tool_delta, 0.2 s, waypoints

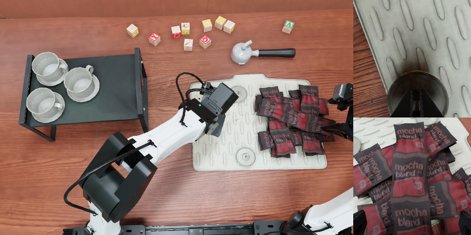R 398 757 286, -59 77 24, 39 1 92, 83. L 63 835 304, 9 93 35, 95 2 -31, 6. Camera 895, -3 94 35, 100 3 0

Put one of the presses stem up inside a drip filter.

R500500500500500500499 L527484446500506494494
